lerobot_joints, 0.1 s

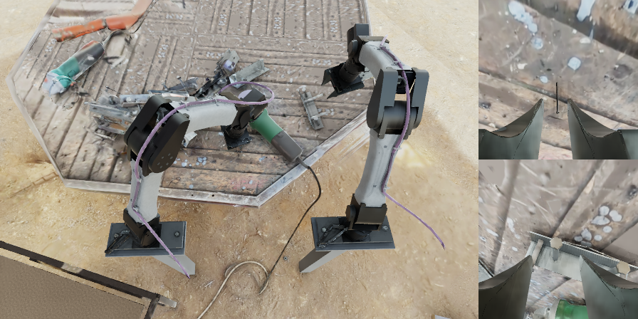R joints -4 125 103 -51 -2 68, 482 -296 74, 30 2 -95, -91 -31 -29, 50. L joints -45 117 80 -45 -17 -61, 290 37 25, 32 11 -94, 29 -96 -1, 25. Camera -198 24 862, 46 0 -89, -3 -100 -2
{"right_j1.pos": -4.1, "right_j2.pos": 124.9, "right_j3.pos": 103.0, "right_j4.pos": -50.8, "right_j5.pos": -2.2, "right_j6.pos": 68.0, "right_grip.pos": 57, "left_j1.pos": -45.3, "left_j2.pos": 116.8, "left_j3.pos": 80.5, "left_j4.pos": -45.1, "left_j5.pos": -17.3, "left_j6.pos": -60.6, "left_grip.pos": 28}

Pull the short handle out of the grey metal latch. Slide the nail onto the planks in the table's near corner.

{"right_j1.pos": -5.0, "right_j2.pos": 127.3, "right_j3.pos": 102.6, "right_j4.pos": -50.0, "right_j5.pos": -5.4, "right_j6.pos": 72.3, "right_grip.pos": 58, "left_j1.pos": -45.3, "left_j2.pos": 116.8, "left_j3.pos": 80.5, "left_j4.pos": -45.1, "left_j5.pos": -17.3, "left_j6.pos": -60.6, "left_grip.pos": 28}
